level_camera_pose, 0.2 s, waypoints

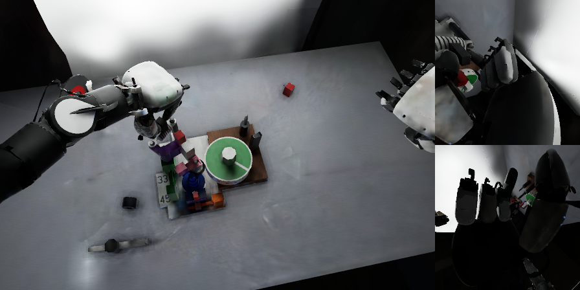R 321 421 251, -22 96 15, 63 26 -73, 35, tips 43 104 69, 46 44 74, 27 74 4, 40 74 -9, 51 73 -27. L -121 526 301, 41 87 -27, 55 1 84, 16, tips 36 -95 68, 35 -51 69, 12 -75 5, 24 -77 -10, 38 -77 -26. Camera 640, 0 90 43, 100 0 0
R580605313478596515563526427035t500500500i500500500m500500500r500500500l500500500 L470631325541587473555501584016t500500500i500500500m500500500r500500500l500500500

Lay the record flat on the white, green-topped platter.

R580605313478596515563526427040t500499500 L468625326545586476551498586023t500501500
